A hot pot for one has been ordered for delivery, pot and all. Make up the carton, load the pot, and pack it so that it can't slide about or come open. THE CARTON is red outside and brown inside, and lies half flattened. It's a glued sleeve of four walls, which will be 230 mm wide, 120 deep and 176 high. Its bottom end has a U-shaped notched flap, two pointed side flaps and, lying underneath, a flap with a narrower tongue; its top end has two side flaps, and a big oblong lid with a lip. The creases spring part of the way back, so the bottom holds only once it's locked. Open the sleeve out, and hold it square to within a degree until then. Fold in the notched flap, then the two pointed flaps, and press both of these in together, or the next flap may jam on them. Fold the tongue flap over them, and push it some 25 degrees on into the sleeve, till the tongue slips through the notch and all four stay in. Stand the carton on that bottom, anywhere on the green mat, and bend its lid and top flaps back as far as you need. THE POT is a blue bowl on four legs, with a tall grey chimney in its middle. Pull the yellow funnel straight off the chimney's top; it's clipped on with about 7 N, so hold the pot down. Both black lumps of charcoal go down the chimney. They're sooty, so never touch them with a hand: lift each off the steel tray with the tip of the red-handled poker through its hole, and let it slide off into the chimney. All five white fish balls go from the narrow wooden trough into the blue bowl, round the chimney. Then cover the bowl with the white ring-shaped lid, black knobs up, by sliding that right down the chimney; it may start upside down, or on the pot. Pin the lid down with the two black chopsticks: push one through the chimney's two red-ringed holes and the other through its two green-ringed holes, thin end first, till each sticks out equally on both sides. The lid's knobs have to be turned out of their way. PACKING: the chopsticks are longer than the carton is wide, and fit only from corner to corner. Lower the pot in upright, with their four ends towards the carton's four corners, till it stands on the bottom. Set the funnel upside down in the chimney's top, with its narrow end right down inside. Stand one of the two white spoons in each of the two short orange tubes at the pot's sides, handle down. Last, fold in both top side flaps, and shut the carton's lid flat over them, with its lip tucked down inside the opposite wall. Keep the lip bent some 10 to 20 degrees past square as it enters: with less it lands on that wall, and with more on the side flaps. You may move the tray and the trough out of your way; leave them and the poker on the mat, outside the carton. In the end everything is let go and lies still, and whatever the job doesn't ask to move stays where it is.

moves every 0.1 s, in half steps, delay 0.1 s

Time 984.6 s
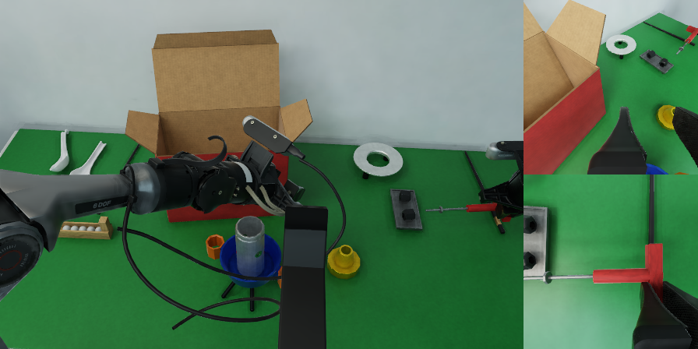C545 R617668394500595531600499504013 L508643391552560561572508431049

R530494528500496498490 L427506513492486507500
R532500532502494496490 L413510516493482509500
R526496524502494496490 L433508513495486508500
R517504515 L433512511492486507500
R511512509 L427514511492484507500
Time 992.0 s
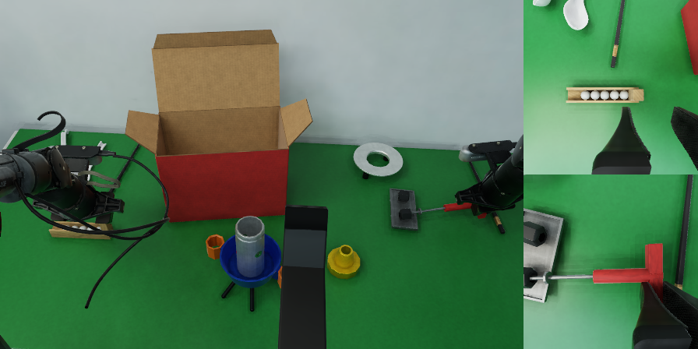C545 R608676400498594533599497512013 L424667393500589545600505491046

R475506494
R479506493
R488506495499500510490
R494504494498500522490
R494484494496500528490
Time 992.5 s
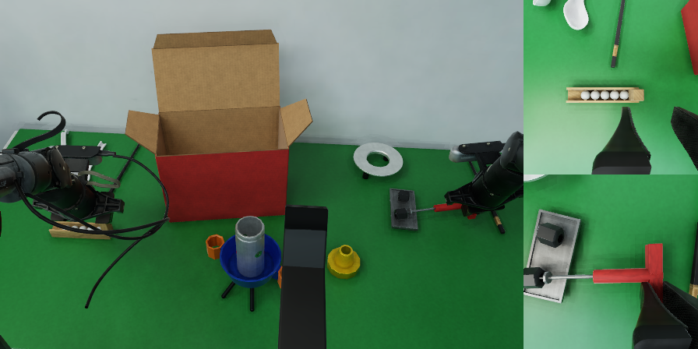C545 R604675400495594533599501512013 L424667393500589545600505491046

R496466494494500530490
R496478494495500520490
R496492494497500512490
R498504494496500506490
R500504496
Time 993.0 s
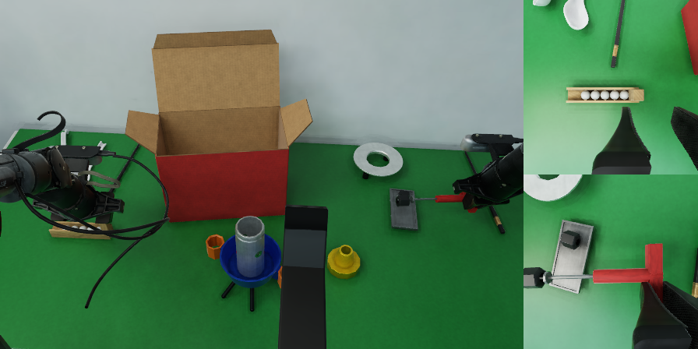C545 R604671400484593532598513512013 L424667393500589545600505492046

R502504496
R502506496
R502506496
R502506496
R502506496
R502506496
R502506496
R502506496
R502506496
R502506498
R500506498
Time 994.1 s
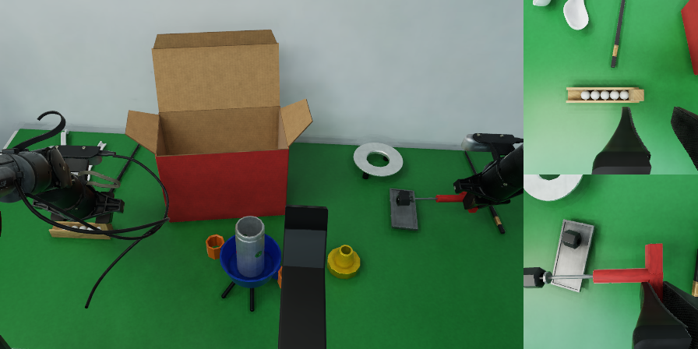C545 R604671400483593532598514512013 L424667393500589545600505492046

R498506498
R498506498
R500506498
R500506498
R498506498
R498506498
R498506500
R498506498
R500506498
R500506500
R461480487504496500490
R424454475510494499490
R393432468516492499490
R379422469520490501490
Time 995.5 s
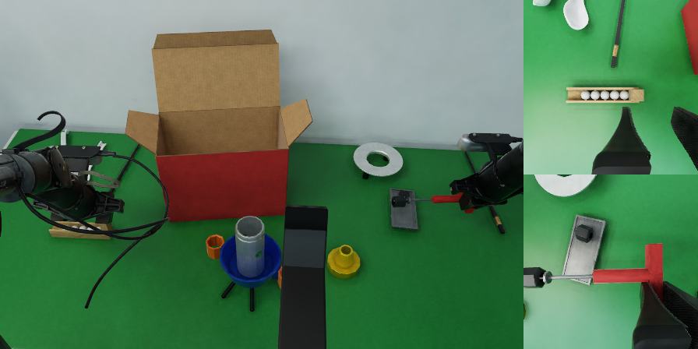C545 R596665396482592534598513516013 L424667393500589545600505492046

R379422469520490503490
R381426466518490503490
R396438469516492503490
R410448472514492503490
R422456476514492501490
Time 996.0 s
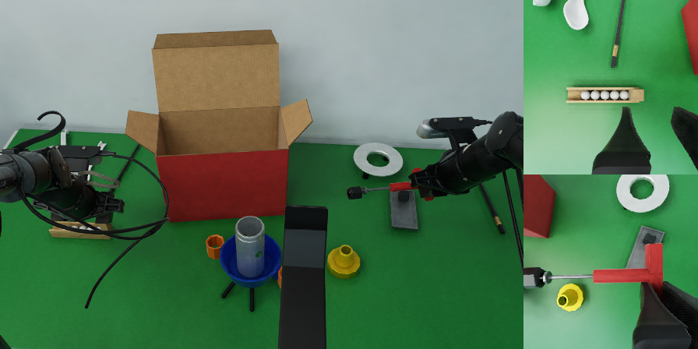C545 R573650390477587544596513525013 L424667393500589545600505492046

R447472484510496499490
R447474484512496499490
R438474480512494501490
R426468477514492501490
R445474482512494501490
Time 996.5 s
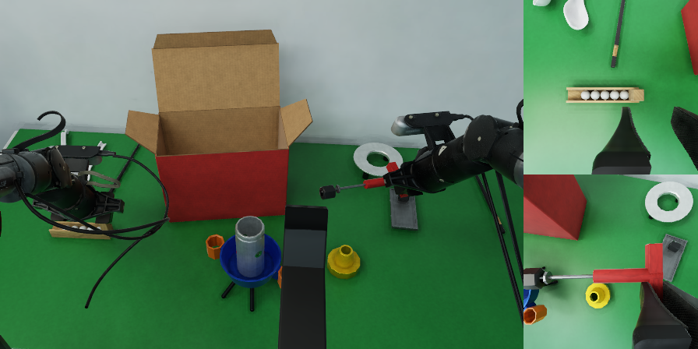C545 R560643385473583548594512531013 L424667393500589545600505492046

R443478482512494503490
R434482481514494503490
R422480478516492505490
R443486484512494503490
R449492486512496505490
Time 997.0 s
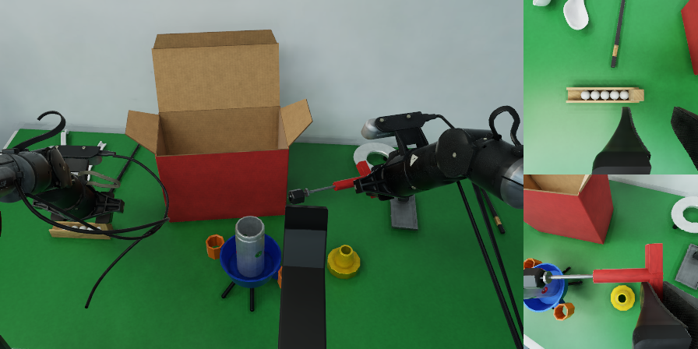C545 R547640381468579553592512538013 L424667393500589545600505492046

R451498488512498505490
R451500488512498505490
R455500489512498503490
R463498491510498503490
R473498494508498503490
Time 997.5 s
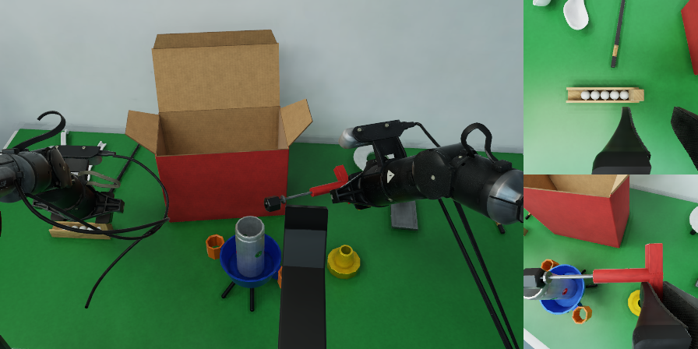C545 R538640378465575556591512540013 L424667393500589545600505492046

R482502497508498503490
R486508499508498501490
R486512497506498502490
R486514497506498502490
R486516499
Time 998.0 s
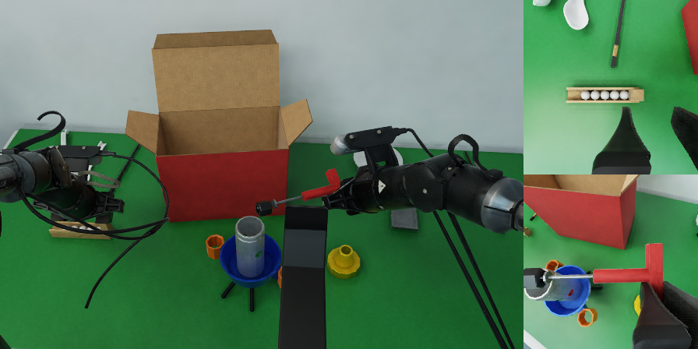C545 R536642377464573558591513540013 L424667393500589545600505492046

R488514499
R490512501
R492510501
R494510500
R494510500
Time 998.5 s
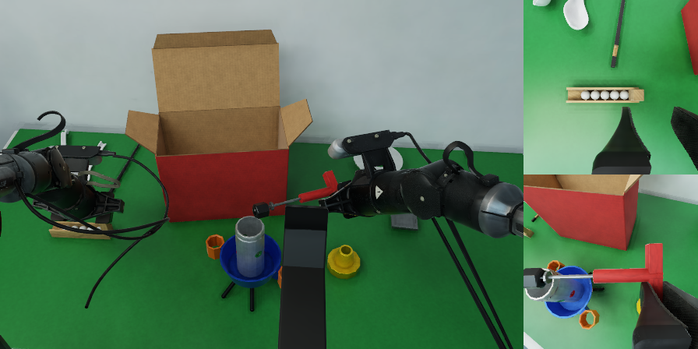C545 R535643377464572559591513541013 L424667393500589545600505492046

R494510500
R494510500
R494510500
R494510500
R496508500
R498504500
hold
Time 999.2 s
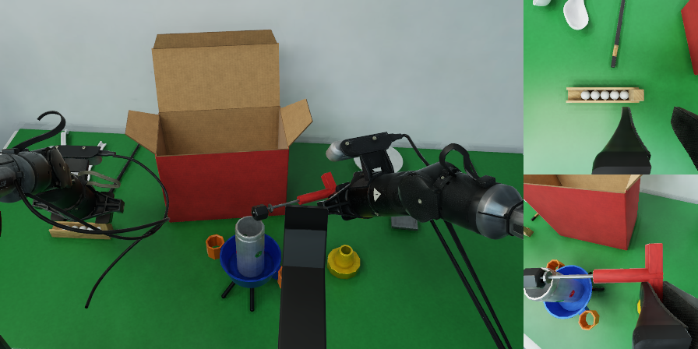C545 R535643377464572559590512541013 L424667393500589545600505492046

hold
hold
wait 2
R498490498507500487490
R498478498512500477490
R500466500516502467490
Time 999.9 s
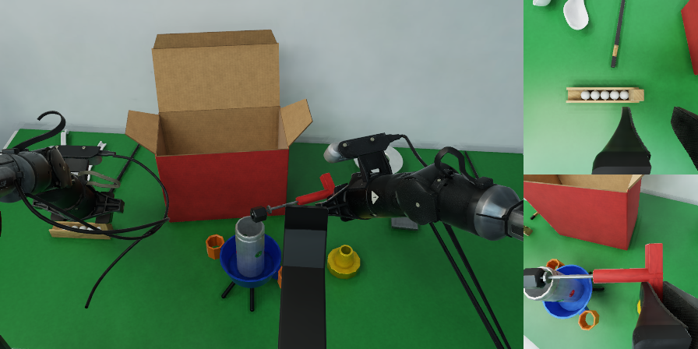C545 R534644376467573560590506542013 L424667393500589545600505492046

R504456504517502463490
R506450506517504463490
R508452503517506465490
R506456502516506467490
R504462502514506471490
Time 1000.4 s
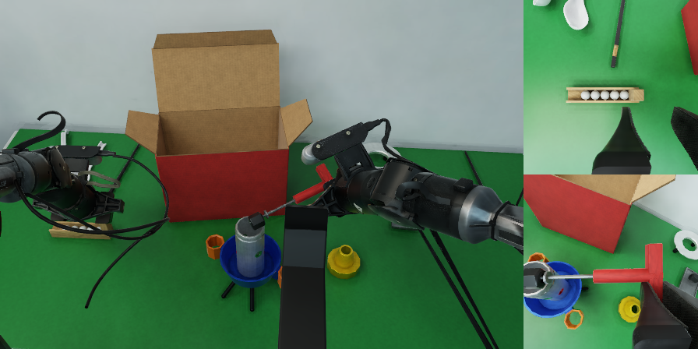C545 R533636376482572567588481543013 L424667393500589545600505492046

R502464500512506473490
R502464500512506473490
R500464500512506473490
R502462500512506473490
R502462500512506475490
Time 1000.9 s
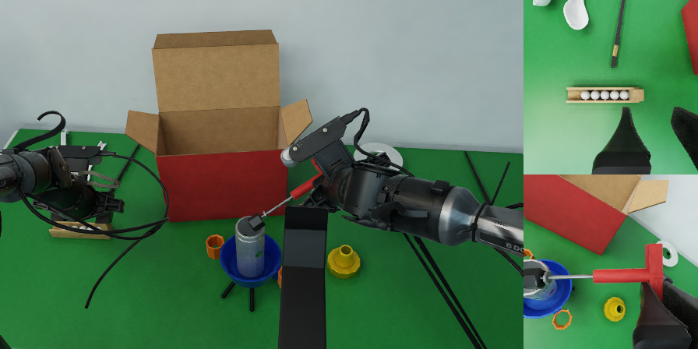C545 R530630375496567574582460541013 L424667393500589545600505492046

R502462498512506475490
R504472500511506481490
R508480501507506489490
R510486503504506496490
R510488503502506498490
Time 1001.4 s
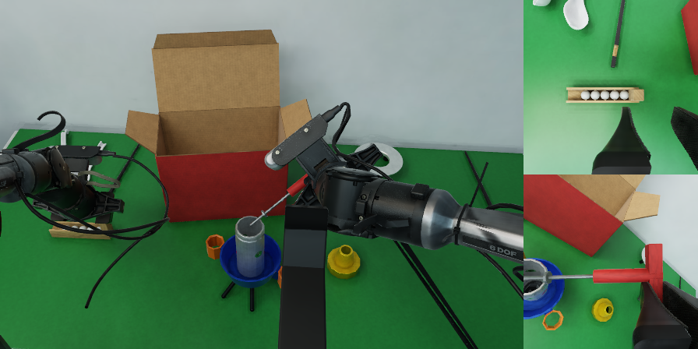C545 R528626375503564577578450539013 L424667393500589545600505492046

R510490503502506498490
R510490503502506498490
R510490501502506498490
R510490501502506498490
R508490503
R508490503
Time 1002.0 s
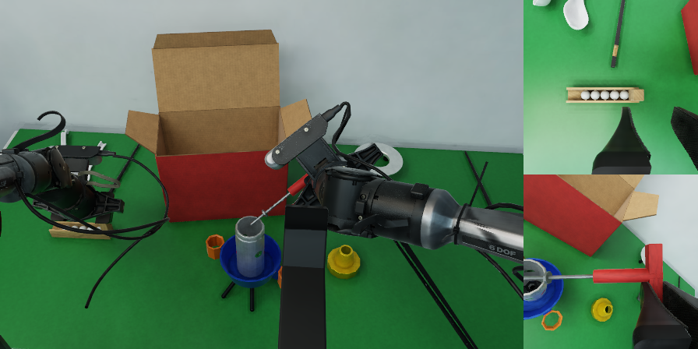C545 R528626375503564577578450538013 L424667393500589545600505492046

R508490503
R510490501
R510490501
R510490503
R510490503
R510490501
R510490501
R510490503
R510490503
R510490503
R510490501
R510490501
R508492501
R506492502
R506492502
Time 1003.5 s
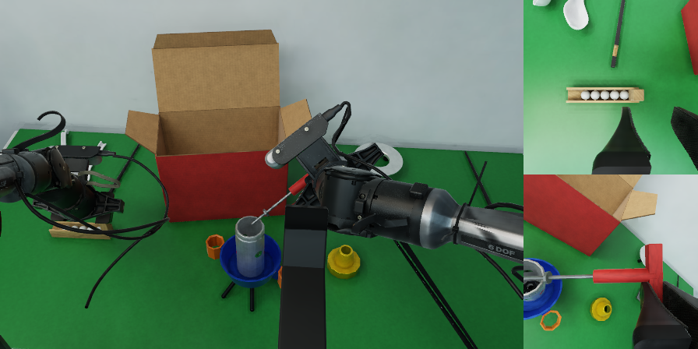C545 R529626375504563577578449537013 L424667393500589545600505492046

R504494502
R502496502
hold
hold
hold
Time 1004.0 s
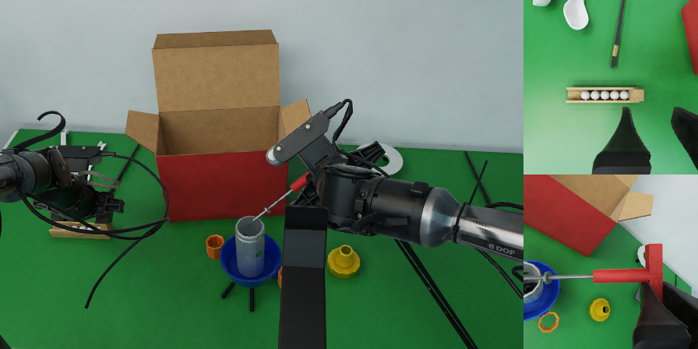C545 R529625375505563578578449536013 L424667393500589545600505492046

hold
R511500513491494513490
R522500526482488523490
R542506533478490528490
R556508532480496528490
R544506521487498521490
R549512516489506513490
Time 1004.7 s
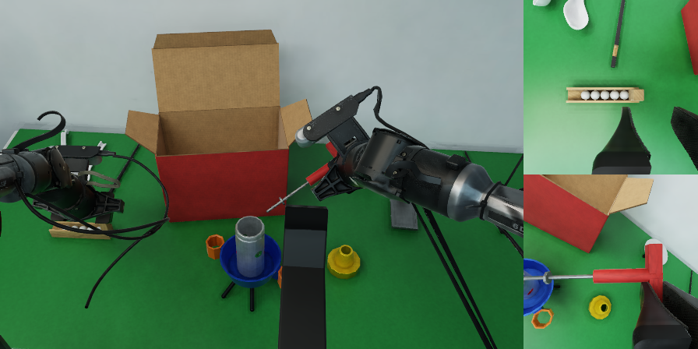C545 R538627381497572569583463542013 L424667393500589545600505492046

R561520514491510509490
R573526515490516507490
R559522510492512505490
R557520510492512507490
R563524513492514507490
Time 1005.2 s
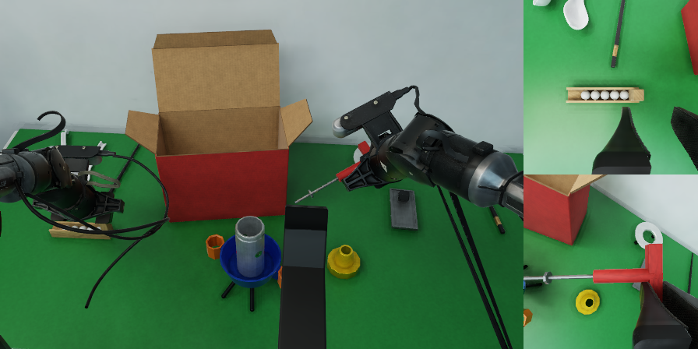C545 R551631384501577564588469535013 L424667393500589545600505492046

R573530517490516507490
R555526512492512507490
R555530512492512507490
R561536516490514507490
R572540519490516507490
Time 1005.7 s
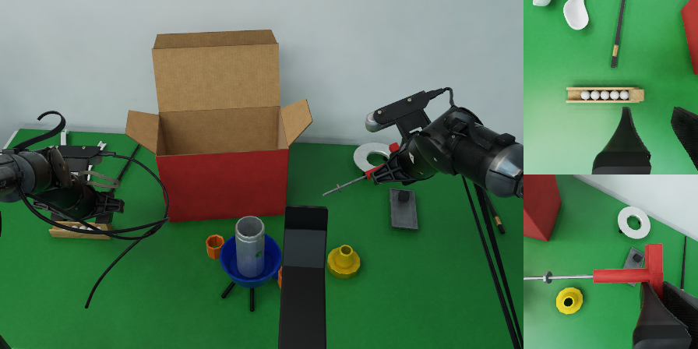C545 R565635387507581559593473526013 L424667393500589545600505492046

R553532514492512507490
R553530514493512509490
R559532518493514509490
R572536523493516509490
R554524520497512508490
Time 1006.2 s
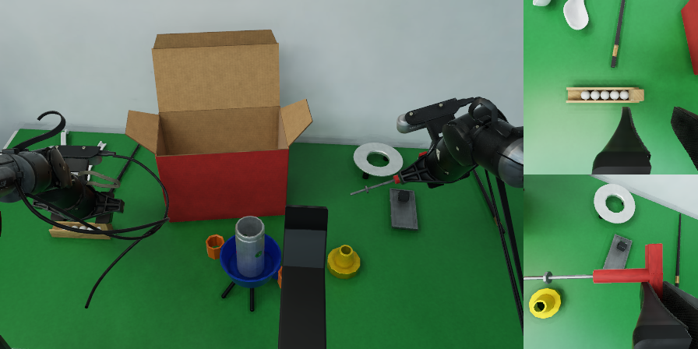C545 R579643390511586550596478517013 L424667393500589545600505492046

R554522522499512508490
R560526524497512508490
R572532527497516510490
R554524522499512508490
R554524522499512508490
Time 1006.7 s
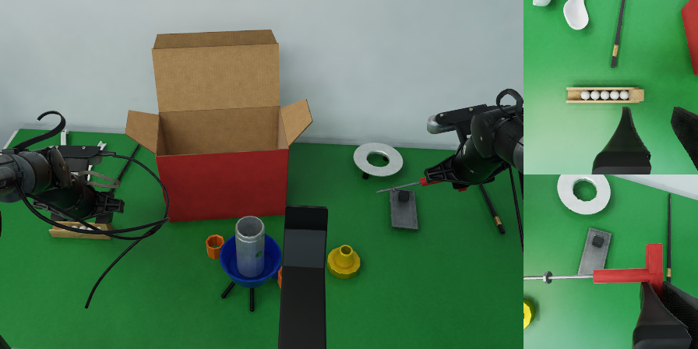C545 R592649393513589544598482507013 L424667393500589545600505492046

R558528524499512510490
R572534527497514510490
R556526522499510508490
R556528522499510508490
R558532522499510510490
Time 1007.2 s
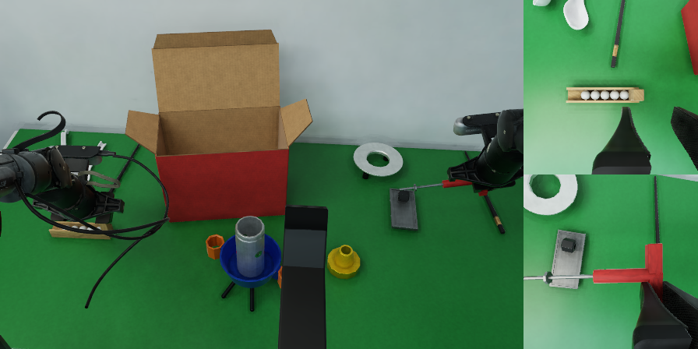C545 R603656397512591539599486500013 L424667393500589545600505492046

R570538523497512510490
R553530516497510508490
R551532516497510510490
R555538518497510510490
R564544519497510510490
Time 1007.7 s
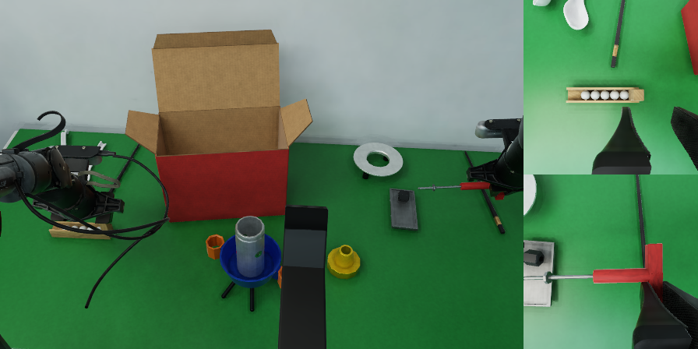C545 R615663401510593534599492493013 L424667393500589545600505492046

R549534514497508508490
R525538508498504506490
R507540508
R499538508
R491532509
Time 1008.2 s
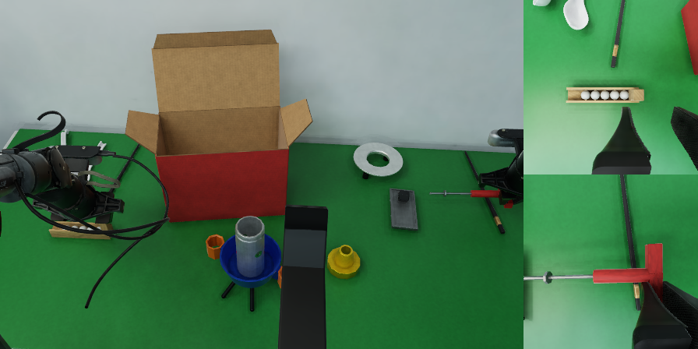C545 R621671402509595531599494490013 L424667393500589545600505492046

R482526505
R478520506
R482514505
R482508505
R482504503
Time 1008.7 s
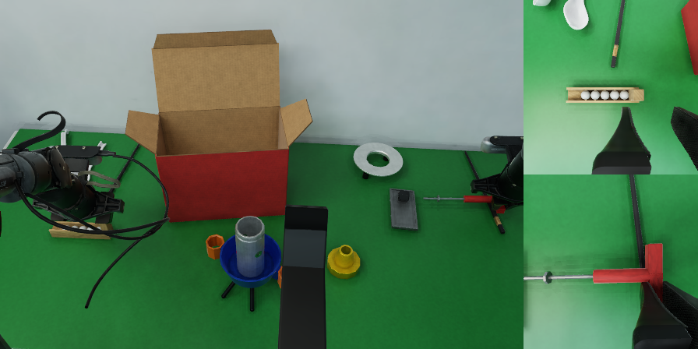C545 R619675403508595531599495490013 L424667393500589545600505492046

R480504503
R478504504
R480502503502502502490
R488500503
R494498502
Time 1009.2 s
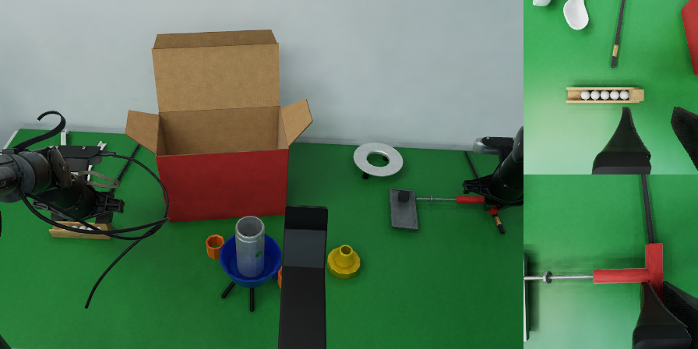C545 R616676403508595531599495489013 L424667393500589545600505492046

hold
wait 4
R494498498504502502490
R492498495506504502490
R491496493506506502490
R492492495504508502490
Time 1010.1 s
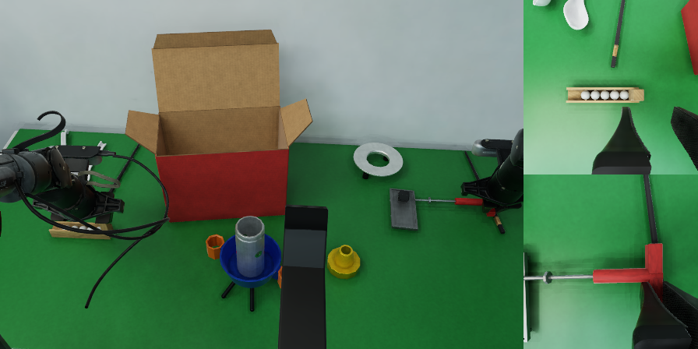C545 R615677402508594532599496488013 L424667393500589545600505492046

R492492495504508502490
R492492495504508502490
R492492495504508500490
R494492494504508500490
R494492494504508500490
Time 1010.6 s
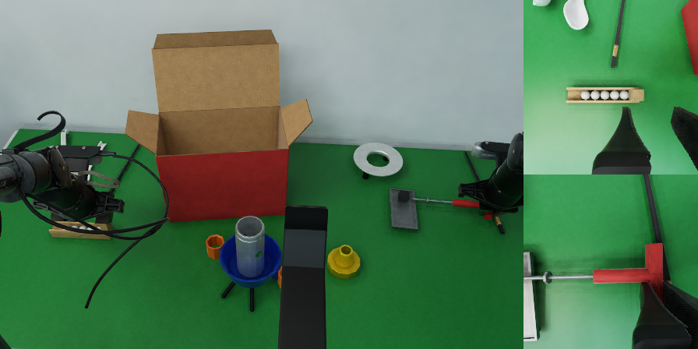C545 R613677400508594532598498481013 L424667393500589545600505492046

R495492492504506500490
R495492492504506500490
R493492492504506498490
R486492499504504498490
R476492506
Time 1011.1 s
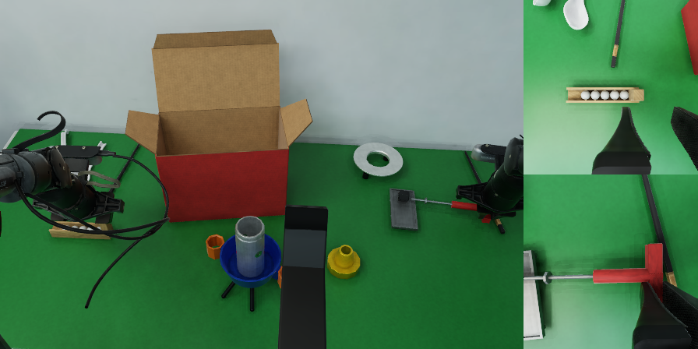C545 R611677398510594532597498477013 L424667393500589545600505492046

R471494510
R469494510
R469494510
R471496510
R475496508
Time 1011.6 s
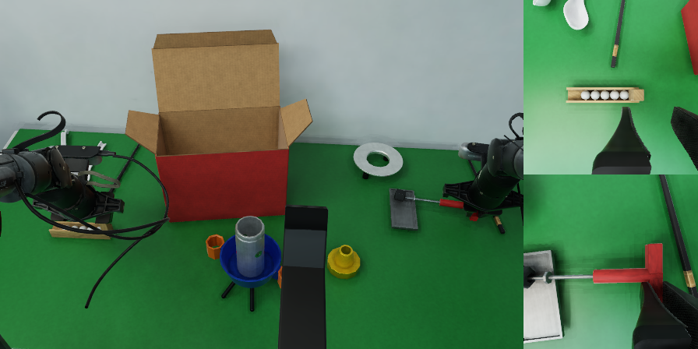C545 R605677400510594533597498477013 L424667393500589545600505492046

R480496507
R490494505503500510490
R496492502506500522490
R496474502508498527490
R500454504508500529490
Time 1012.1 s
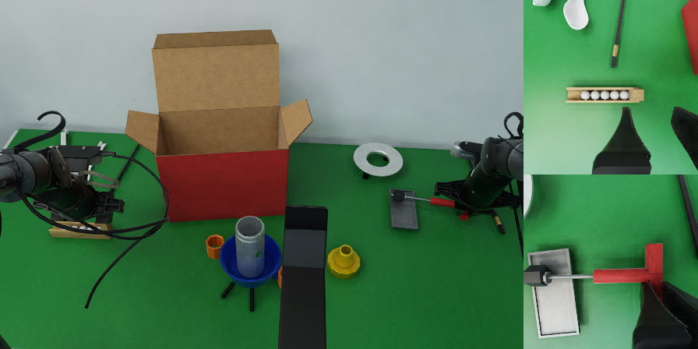C545 R602677400502594535597506477013 L424667393500589545600505492046

R500456504507500520490
R500466504505500510490
R500480504
R502486504
R504486504
